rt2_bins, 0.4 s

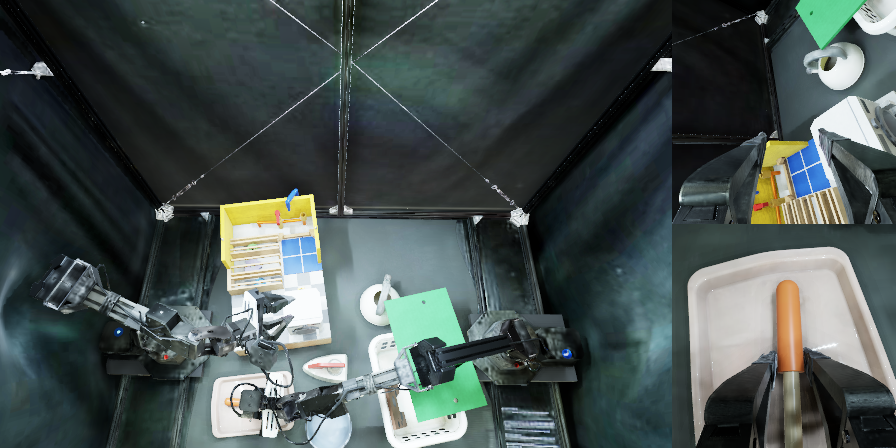R -158 240 14, 5 74 -67, 100 -5 1, 19. L 23 115 327, 43 -77 -47, -64 11 -76, 40. Camera -218 11 1244, 44 0 -90, 2 -100 0

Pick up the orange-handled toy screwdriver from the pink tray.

0 127 126 136 129 129 128 255 128 128 128 128 128 128 86
